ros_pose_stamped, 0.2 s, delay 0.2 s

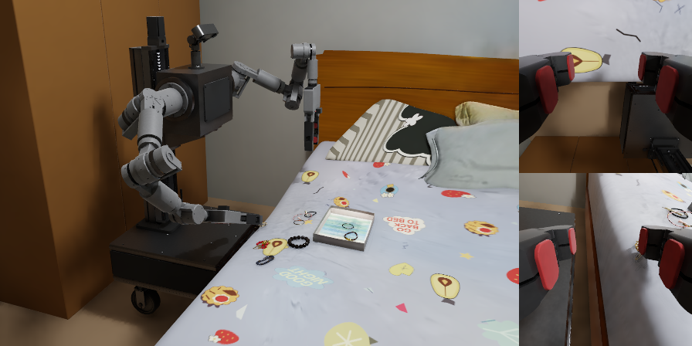R 318 -74 546, 22 88 -42, 97 -15 19, 106. L 469 422 753, 4 -3 -100, -1 -100 3, 106. Base. Camera 972 -1690 1391, -32 88 -34, 94 35 0
right_pose: {position: {x: 0.3179, y: -0.0745, z: 0.5459}, orientation: {x: -0.606, y: -0.586, z: -0.456, w: 0.286}}
right_gripper: {position: 0.1059}
left_pose: {position: {x: 0.4690, y: 0.4223, z: 0.7528}, orientation: {x: 1.000, y: -0.004, z: 0.019, w: 0.014}}
left_gripper: {position: 0.1060}
base: {forward: 0.0000, left: 0.0000, turn_left: 0.000}

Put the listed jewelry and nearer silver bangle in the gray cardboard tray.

right_pose: {position: {x: 0.3138, y: -0.0759, z: 0.5438}, orientation: {x: -0.610, y: -0.585, z: -0.452, w: 0.286}}
left_pose: {position: {x: 0.4690, y: 0.4224, z: 0.7528}, orientation: {x: 1.000, y: -0.004, z: 0.019, w: 0.014}}
base: {forward: 0.0000, left: 0.0001, turn_left: 0.000}
